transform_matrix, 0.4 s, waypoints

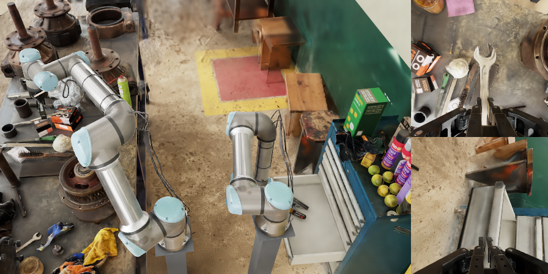R 367 -363 279, 27 -84 -47, 15 -45 88, 8. L 497 727 991, -4 13 -99, -97 -24 1, 13. Camera -790 202 2138, 67 -10 -73, -15 -99 0
right matrix: 0.951 0.153 0.269 0.367 0.310 -0.450 -0.838 -0.363 -0.007 0.880 -0.475 0.279; gripper: 0.008
left matrix: 0.232 -0.972 -0.044 0.497 -0.963 -0.236 0.132 0.727 -0.139 0.012 -0.990 0.991; gripper: 0.013

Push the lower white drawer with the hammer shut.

right matrix: 0.951 0.151 0.270 0.367 0.310 -0.449 -0.838 -0.383 -0.005 0.881 -0.474 0.281; gripper: 0.000
left matrix: 0.230 -0.972 -0.044 0.497 -0.963 -0.234 0.132 0.727 -0.138 0.012 -0.990 0.991; gripper: 0.000
